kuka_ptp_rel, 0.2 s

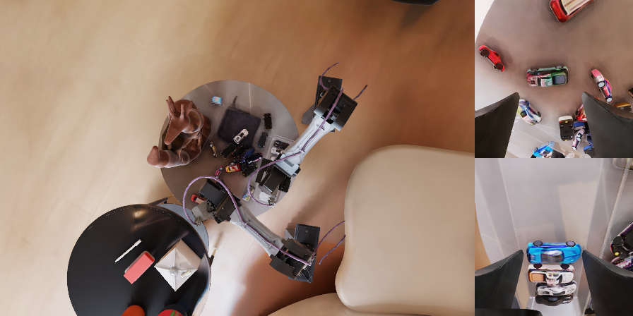R joints 62 108 68 -36 -4 -18, 166 4 22, 5 25 -97, 98 -17 0, 77. L joints -28 111 84 -53 -13 -67, 351 135 69, 26 13 -96, 64 -76 7, 81. Camera 300 26 1290, 2 -4 -100, -99 -16 -1

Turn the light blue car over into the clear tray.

R: PTP_REL {A1 0.00, A2 0.09, A3 0.12, A4 -0.03, A5 0.02, A6 0.01}
R: GRIP(87.0)
L: PTP_REL {A1 0.01, A2 -0.05, A3 0.09, A4 -0.07, A5 0.00, A6 0.01}
L: GRIP(81.7)
